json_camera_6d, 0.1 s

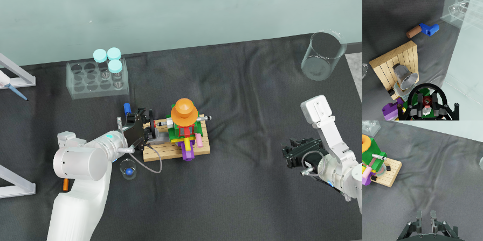R 240 55 986, -33 -25 91, 88 -42 21, 16. L -81 12 1057, 41 -26 88, -10 -96 -24, 16. Camera 1083, 0 -44 -90
{"right": {"position": [0.240, 0.055, 0.986], "rotation": [-0.330, -0.871, -0.364, 0.883, -0.421, 0.206], "gripper": 0.016}, "left": {"position": [-0.081, 0.012, 1.057], "rotation": [-0.908, -0.007, 0.419, -0.104, -0.965, -0.242], "gripper": 0.016}}

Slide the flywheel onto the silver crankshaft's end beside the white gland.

{"right": {"position": [0.240, 0.055, 0.986], "rotation": [-0.330, -0.871, -0.364, 0.884, -0.421, 0.205], "gripper": 0.015}, "left": {"position": [-0.077, 0.014, 1.058], "rotation": [-0.910, -0.010, 0.415, -0.100, -0.965, -0.244], "gripper": 0.000}}
